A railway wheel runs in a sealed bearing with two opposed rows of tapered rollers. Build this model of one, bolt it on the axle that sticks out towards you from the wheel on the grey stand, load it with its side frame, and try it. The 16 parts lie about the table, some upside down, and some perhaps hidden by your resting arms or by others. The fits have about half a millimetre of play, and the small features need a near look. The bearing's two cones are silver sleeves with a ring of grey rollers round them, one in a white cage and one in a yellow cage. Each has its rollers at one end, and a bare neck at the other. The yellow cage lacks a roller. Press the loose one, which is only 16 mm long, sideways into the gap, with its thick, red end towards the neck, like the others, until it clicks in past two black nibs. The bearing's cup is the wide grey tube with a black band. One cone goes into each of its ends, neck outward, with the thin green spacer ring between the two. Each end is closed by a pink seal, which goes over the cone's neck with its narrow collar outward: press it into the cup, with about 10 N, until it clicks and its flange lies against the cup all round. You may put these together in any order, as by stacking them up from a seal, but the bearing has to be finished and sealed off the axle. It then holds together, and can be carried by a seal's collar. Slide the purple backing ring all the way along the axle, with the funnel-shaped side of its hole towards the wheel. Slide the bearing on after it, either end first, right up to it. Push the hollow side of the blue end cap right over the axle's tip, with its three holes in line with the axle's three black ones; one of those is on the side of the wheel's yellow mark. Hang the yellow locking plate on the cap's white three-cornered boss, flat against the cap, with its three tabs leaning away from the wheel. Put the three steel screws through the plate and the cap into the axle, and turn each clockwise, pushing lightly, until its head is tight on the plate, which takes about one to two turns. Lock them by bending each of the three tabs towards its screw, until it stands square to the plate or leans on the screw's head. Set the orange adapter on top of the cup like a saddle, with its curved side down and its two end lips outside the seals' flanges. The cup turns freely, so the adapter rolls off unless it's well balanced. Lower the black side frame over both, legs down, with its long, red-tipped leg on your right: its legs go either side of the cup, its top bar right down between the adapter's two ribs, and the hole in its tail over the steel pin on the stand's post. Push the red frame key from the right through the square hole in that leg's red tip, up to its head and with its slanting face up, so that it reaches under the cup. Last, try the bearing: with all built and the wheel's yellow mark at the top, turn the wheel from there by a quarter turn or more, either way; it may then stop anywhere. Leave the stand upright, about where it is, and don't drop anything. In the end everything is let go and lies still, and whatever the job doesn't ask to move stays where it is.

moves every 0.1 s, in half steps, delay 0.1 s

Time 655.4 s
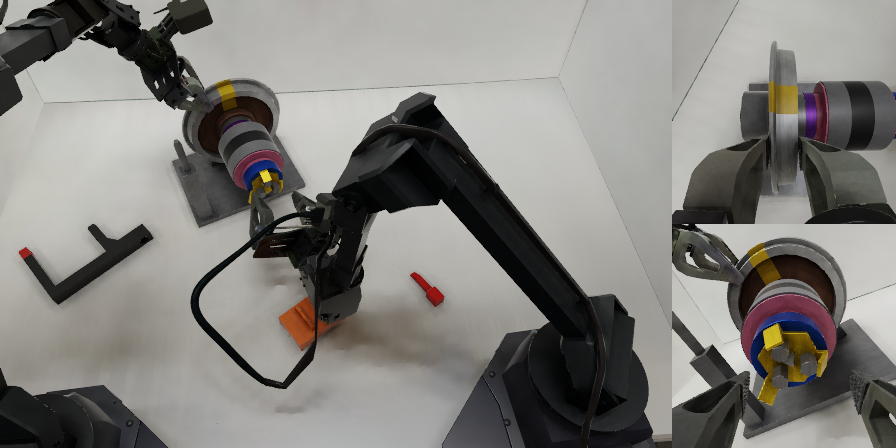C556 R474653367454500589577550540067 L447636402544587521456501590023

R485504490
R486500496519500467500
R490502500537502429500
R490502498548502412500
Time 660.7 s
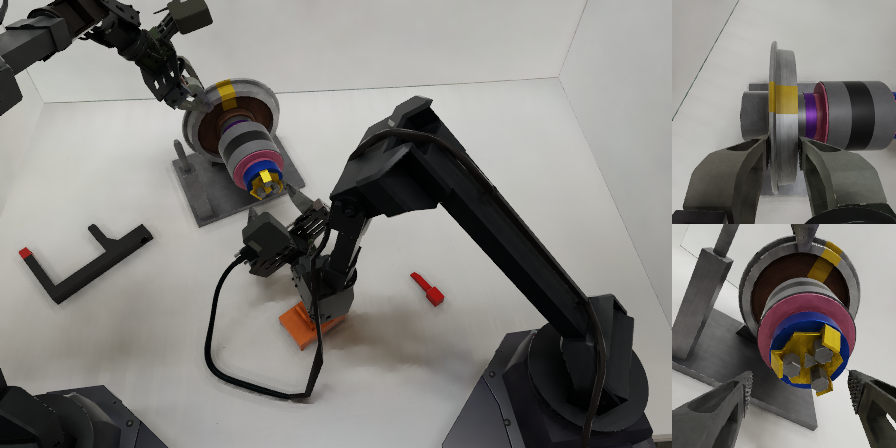C556 R473653367454501589577450541067 L447636402544587521456501590023

R505490491
R503492492
R499492496
R496490499
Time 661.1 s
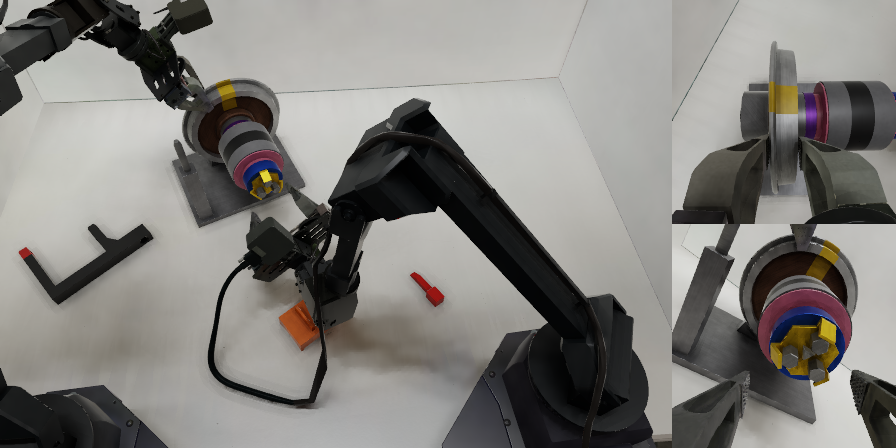C556 R474654366454501589577450541067 L447636402544587521456501590023

R496492499
R496490501
R496490501
R496492501
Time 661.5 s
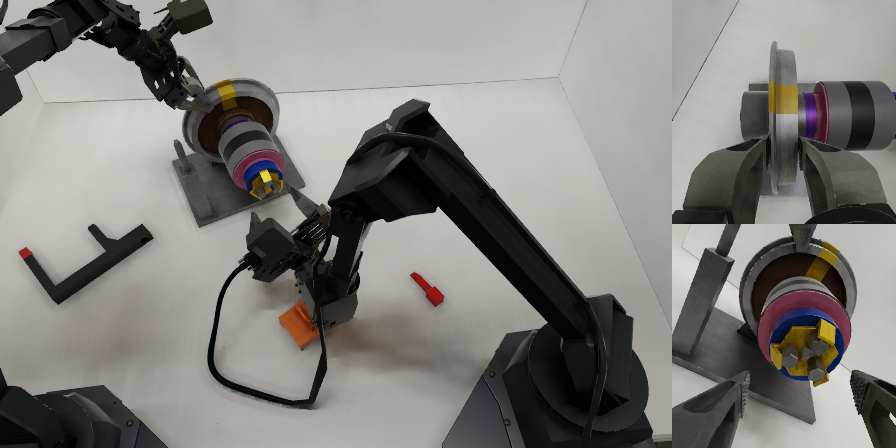C556 R474653366454500589577450540067 L447636402544587521456501590023

R498494502
R498496502
R496496501
R498498502
